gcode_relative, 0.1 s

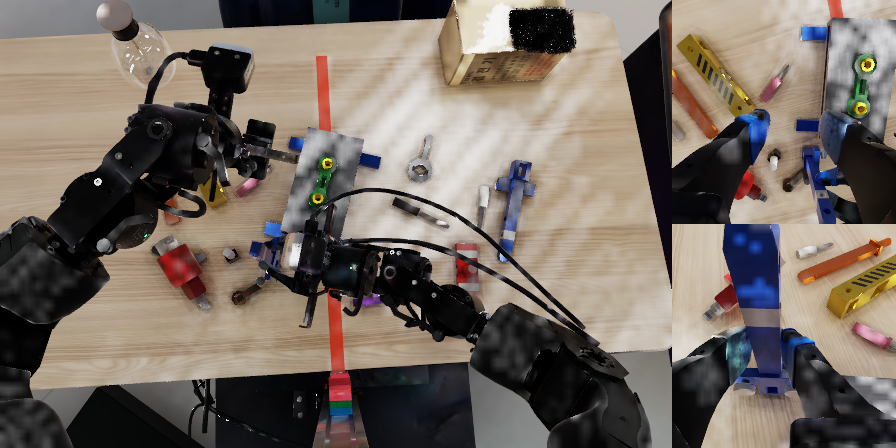R 259 89 102, 25 90 -36, 97 -26 1, 18. L 384 99 207, 38 -12 -92, -27 -96 1, 34. Camera 154 1 750, 22 -2 -98, -5 -100 1

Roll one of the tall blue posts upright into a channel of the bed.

T1 G91 G1 X-0.3 Y0.1 Z-0.2 A0.0 B0.0 C0.0 S0.0
T2 G91 G1 X0.0 Y0.0 Z0.0 A0.0 B0.0 C0.0 S33.9
